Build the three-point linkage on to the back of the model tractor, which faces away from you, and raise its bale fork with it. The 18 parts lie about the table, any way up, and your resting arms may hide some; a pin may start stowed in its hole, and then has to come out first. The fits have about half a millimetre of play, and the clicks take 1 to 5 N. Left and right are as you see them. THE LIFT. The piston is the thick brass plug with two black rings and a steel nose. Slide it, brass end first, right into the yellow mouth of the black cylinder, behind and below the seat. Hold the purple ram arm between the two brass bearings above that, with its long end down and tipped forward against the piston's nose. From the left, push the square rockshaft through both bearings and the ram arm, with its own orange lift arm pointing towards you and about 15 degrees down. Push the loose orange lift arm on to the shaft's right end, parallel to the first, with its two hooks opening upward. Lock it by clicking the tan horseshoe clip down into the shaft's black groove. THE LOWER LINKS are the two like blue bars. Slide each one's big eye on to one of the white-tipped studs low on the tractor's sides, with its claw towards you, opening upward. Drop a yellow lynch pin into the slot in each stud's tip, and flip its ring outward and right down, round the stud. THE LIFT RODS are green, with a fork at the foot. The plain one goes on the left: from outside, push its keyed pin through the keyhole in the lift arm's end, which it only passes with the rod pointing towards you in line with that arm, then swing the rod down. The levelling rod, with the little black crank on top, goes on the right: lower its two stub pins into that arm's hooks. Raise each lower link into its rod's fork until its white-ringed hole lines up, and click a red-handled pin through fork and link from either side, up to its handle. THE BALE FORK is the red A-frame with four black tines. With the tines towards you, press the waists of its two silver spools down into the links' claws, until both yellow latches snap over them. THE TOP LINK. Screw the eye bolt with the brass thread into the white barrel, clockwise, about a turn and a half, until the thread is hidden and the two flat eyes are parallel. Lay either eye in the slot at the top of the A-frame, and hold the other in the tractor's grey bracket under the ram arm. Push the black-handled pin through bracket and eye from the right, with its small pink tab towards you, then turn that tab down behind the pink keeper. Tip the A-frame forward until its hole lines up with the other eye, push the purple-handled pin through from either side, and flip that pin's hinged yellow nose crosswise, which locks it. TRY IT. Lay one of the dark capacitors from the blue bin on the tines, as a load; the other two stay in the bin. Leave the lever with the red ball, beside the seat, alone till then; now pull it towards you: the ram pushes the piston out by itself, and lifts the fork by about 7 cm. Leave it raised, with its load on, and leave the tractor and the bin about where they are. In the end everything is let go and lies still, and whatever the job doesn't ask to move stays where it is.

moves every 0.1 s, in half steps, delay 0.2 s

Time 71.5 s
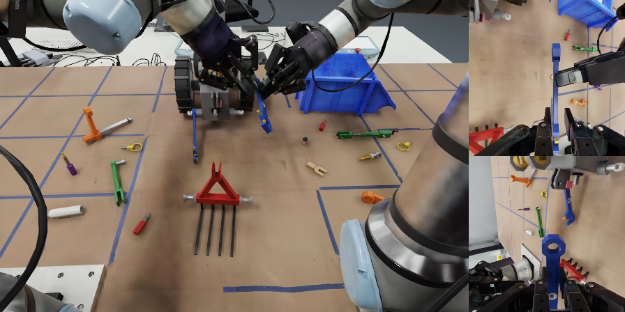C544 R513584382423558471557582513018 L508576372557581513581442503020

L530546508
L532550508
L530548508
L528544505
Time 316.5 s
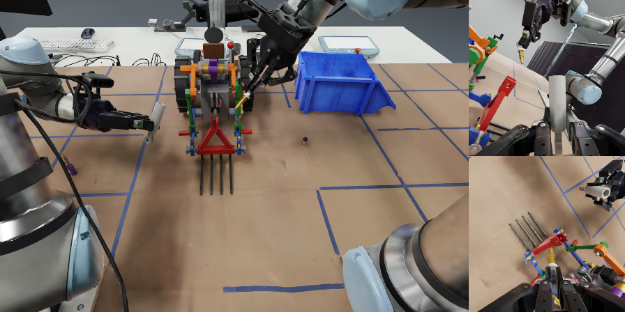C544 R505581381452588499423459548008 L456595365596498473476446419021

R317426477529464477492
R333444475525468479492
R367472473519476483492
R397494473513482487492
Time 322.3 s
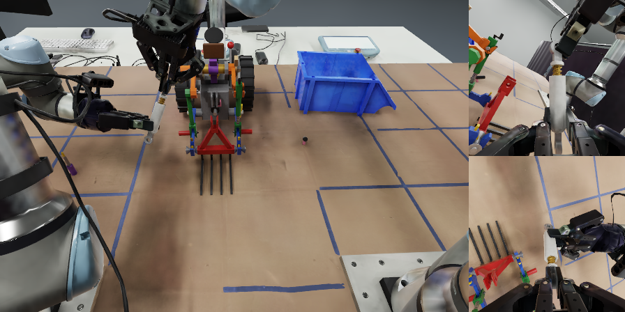C544 R462577371467594507408466518008 L456595365596498473476446419021

R498502498
R498502498
R498502498
R498502498
R498502498500500498516
R498502498500500498516
R498502498500500498516
R498502498500500500516
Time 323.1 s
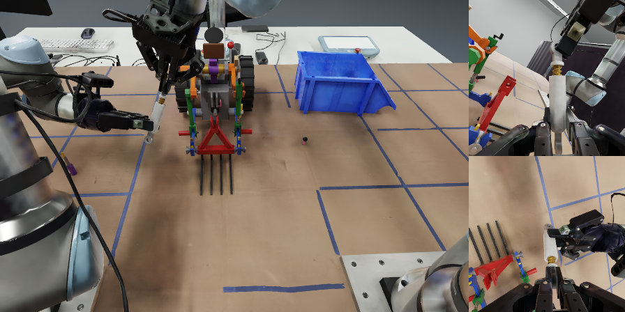C544 R462577371467594508408466518008 L456595365596498473476446419021

R498502498500500500514
hold
hold
hold
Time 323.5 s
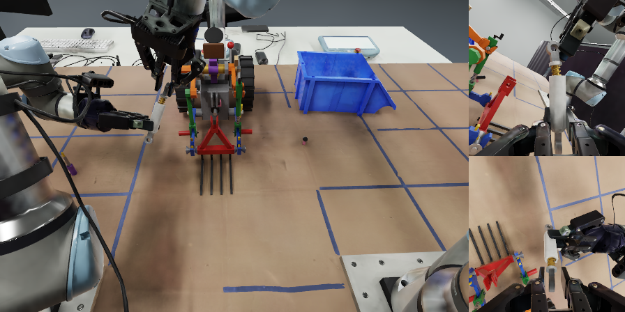C544 R462577371467594508407467518024 L456595365596498473476446419021

hold
R502492498
R506486498
R510472499502490500500
R516460499504478500500
R518454503510450501500
R520452505514426501500
R520458507520396501505
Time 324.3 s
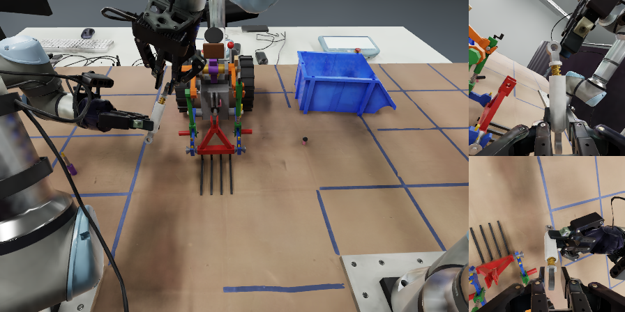C544 R463575371467594507407467512024 L456595365596498473476446419021

R518466509526374503500
R517472511530358508500
R517476513532348510505
R515480513533342516500
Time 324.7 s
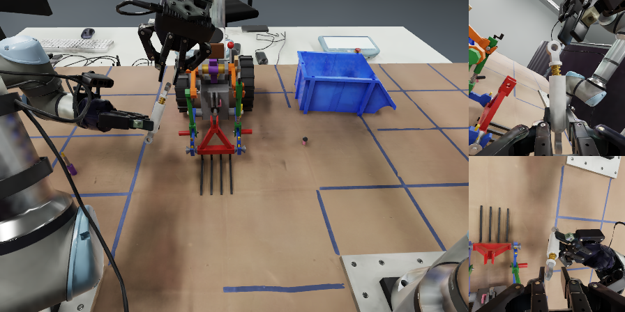C544 R465571371466594501409467475025 L456595365596498473476446419021

R515482513535340518500
R513486513537336524500
R511488513539334530500
R505494514540330536500
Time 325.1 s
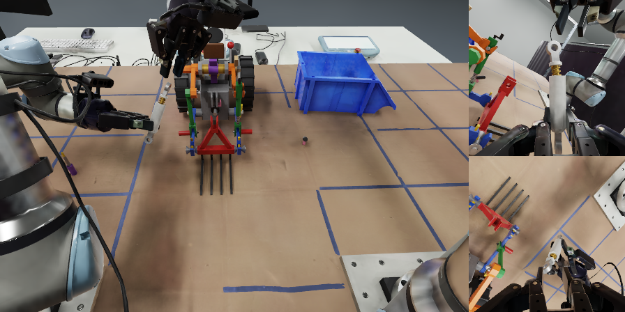C544 R467568372464593491443470424029 L456595365596498473476446419021

R501500514540326540500
R495506514542324546500
R491512514543320552500
R489514513545318558500
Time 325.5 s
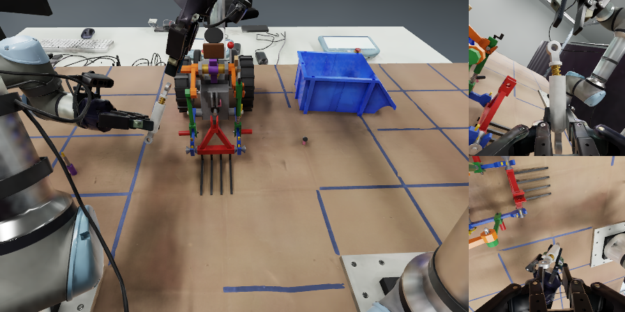C544 R468568373463591481501479402029 L456595365596498473476446419021

R487518513547314564500
R487518511545324566500
R487518511543330568500
R489514509537354562500
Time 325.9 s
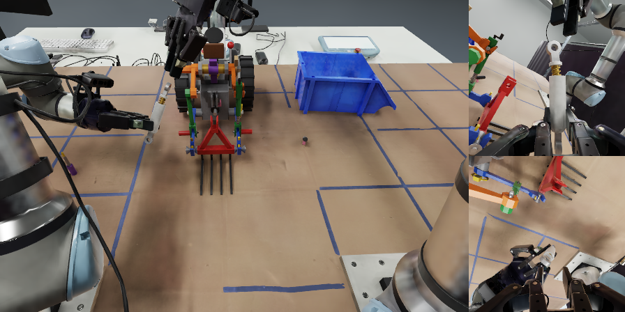C544 R467569375462587469564501424029 L456595365596498473476446419021

R489512509531378554500
R494508508522412541500
R496504506515444527500
R498502504507470516500
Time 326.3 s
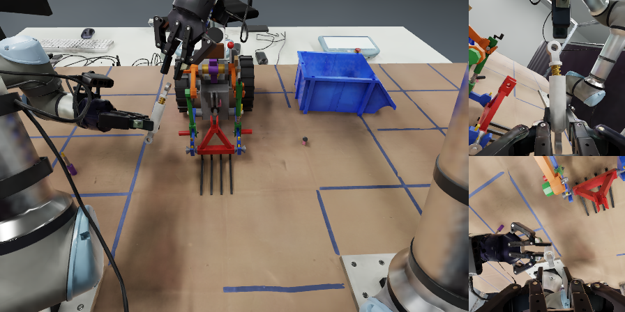C544 R465571375463584461590524464029 L456595365596498473476446419021

R500500504504486508500
R500500504502494504500
hold
hold
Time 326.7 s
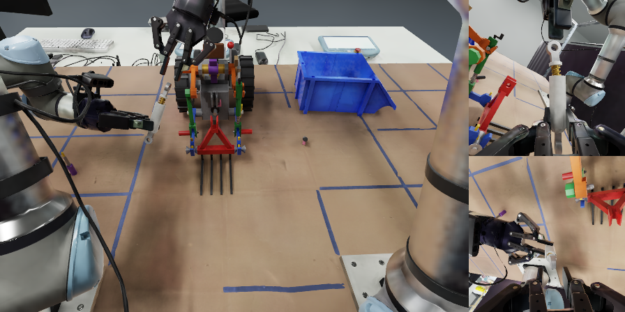C544 R465571376463583458593533482029 L456595365596498473476446419021

hold
hold
hold
hold
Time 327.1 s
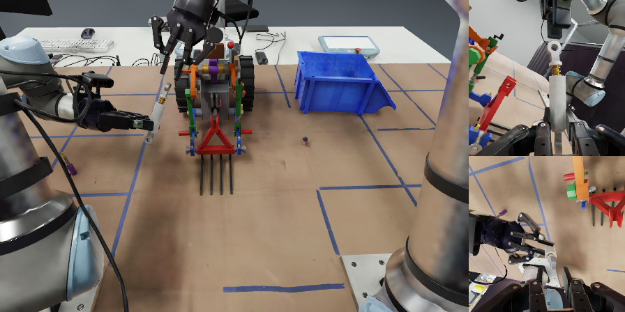C544 R465571376462583458593534483029 L456595365596498473476446419021

hold
R498504496
R496506496
R493516490
R489524485
R487530481
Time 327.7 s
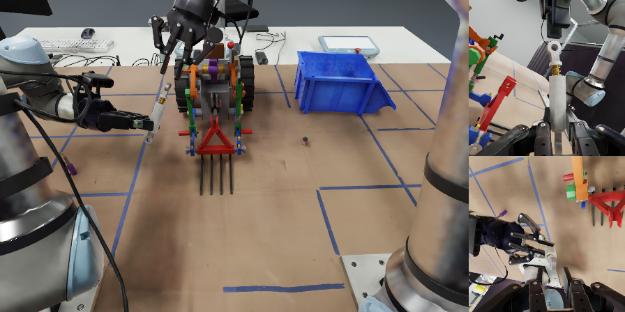C544 R465572376462583458593534482029 L456595365596498473476446419021

R485534479
R487530481
R487526483
R491518488
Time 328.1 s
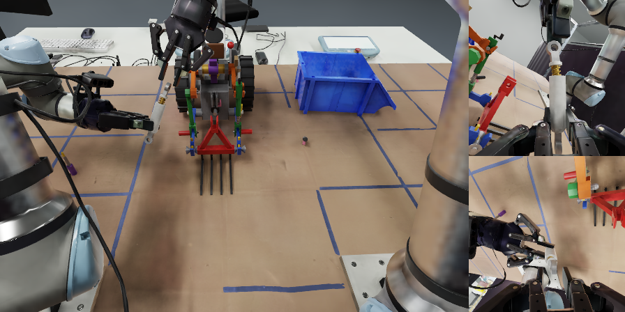C544 R464575374462583458593533482029 L456595365596498473476446419021

R492512492
R496508494498500500472
R498504496498500500472
R498504496500500500472
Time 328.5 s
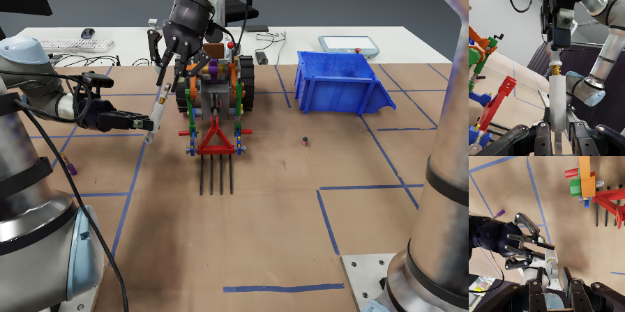C544 R462577373462583458593533482029 L456595365596498473476446419021

hold
R500502498500500500479
R500500498500500500491
R500500498500500500492
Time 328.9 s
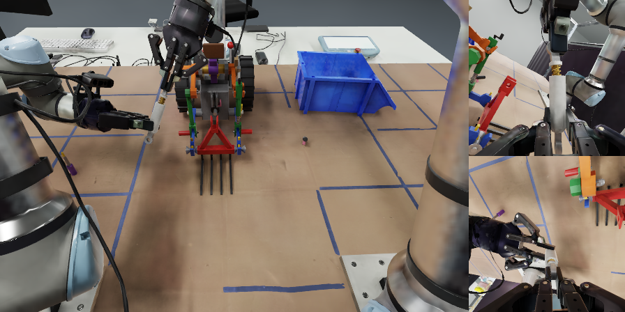C544 R462577373462582458593533482009 L456595365596498473476446419021

R500500498500500500492
hold
R500500500
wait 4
R500498500500500500514
R500498500500500500514
R500498500500500500514
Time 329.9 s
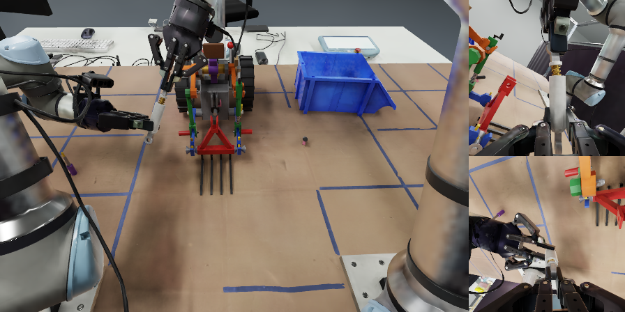C544 R462577373462582458592533482009 L456595365596498473476446419021

R500498500500500500514
R500498500500500500513
hold
hold
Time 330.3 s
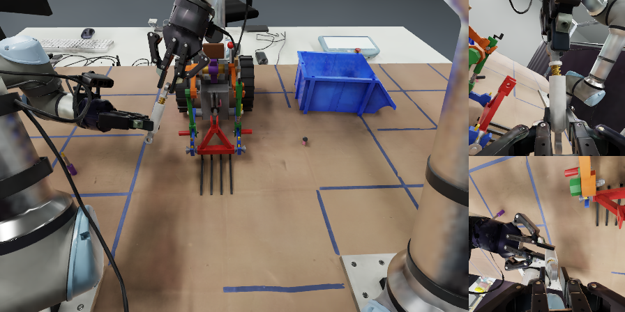C544 R462577373462582458592533482023 L456595365596498473476446419021

R500500500498498500500
R500502502494496502500
R500504502490494503500
R500508504484490507500
R500508504484490507500
R500508504486492507500
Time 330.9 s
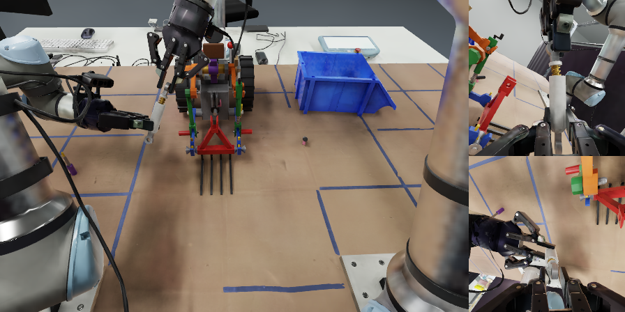C544 R462577373462581456593533482023 L456595365596498473476446419021

R500506504490494505500
R502506504494496504500
R502504504496498502478
R502502504498500500478
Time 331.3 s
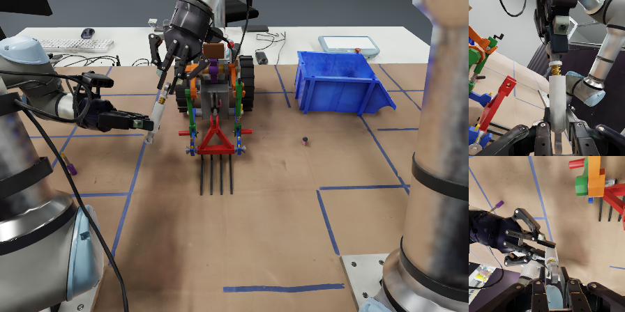C544 R462578373462577449592535484023 L456595365596498473476446419021

R502502502500500500478
hold
R502502502500500500485
R502502502500500500491
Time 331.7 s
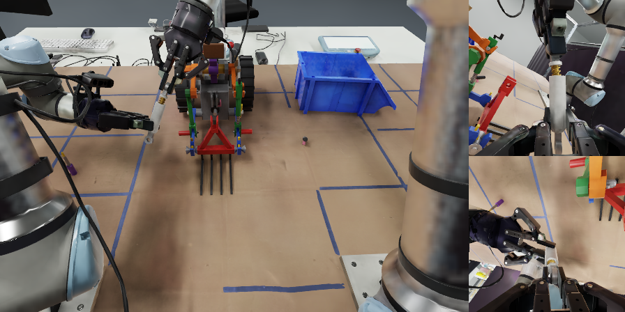C544 R462578373462577448592535484012 L456595365596498473476446419021

R502500502500500500491
R502500502500500500491
R502500498506502498491
R500498496512506499491
R500496494518508497491
R501494490522508497491
R501494490518506497491
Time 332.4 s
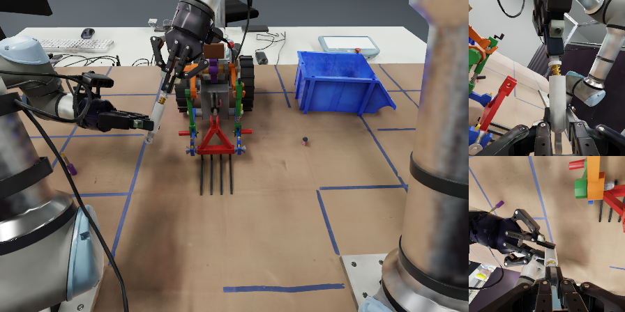C544 R462579373461577450592535484009 L456595365596498473476446419021

R500494492512504499491
R500496494508502498491
R500496494
R498496496
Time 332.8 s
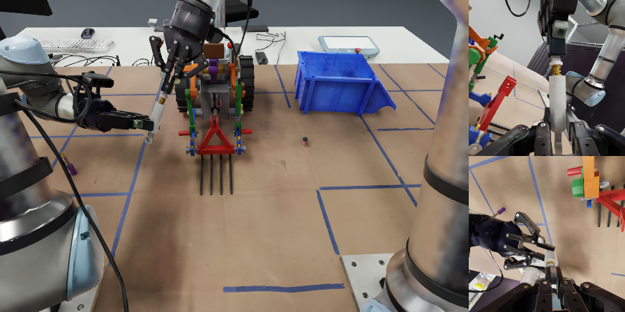C544 R462578373461581457592536484009 L456595365596498473476446419021

R500496496
R500496496
R500496496
R500498496
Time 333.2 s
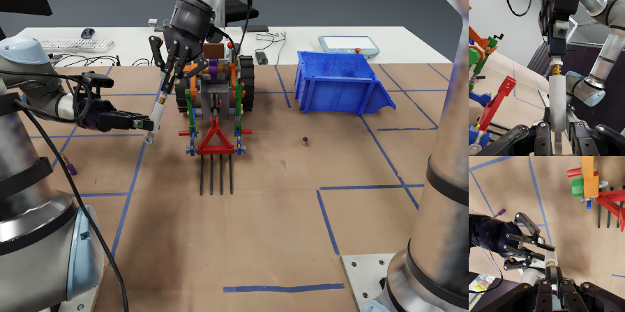C544 R462578373461582458592536484009 L456595365596498472476446419021

R498498496
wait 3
R498500498481538483491
R498500498464574464491
R498500498447610447491
R498502498437632435491
R498500498432644428491
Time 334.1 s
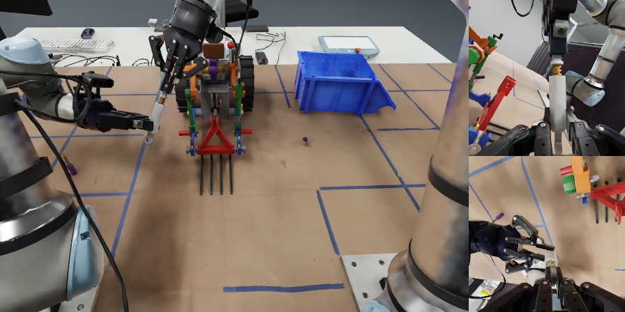C544 R462578372461582459591528470009 L456595365596498472475446419021

R498502498428650426491
R498502498426654424491
R498502498424656422491
R498502498422660422491
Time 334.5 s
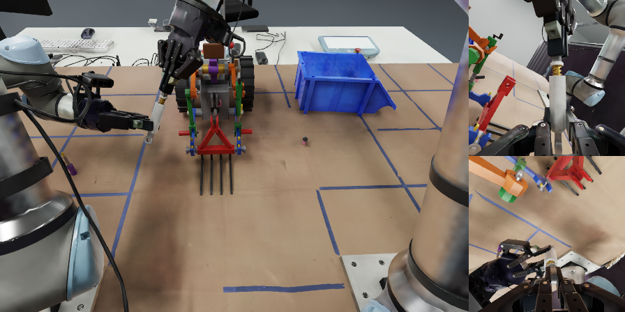C544 R462578372461582459563491423009 L456595365596498472475446419021

R498502498420664420491
R498502498420668418491
R498502498418670416491
R498504498416674414491
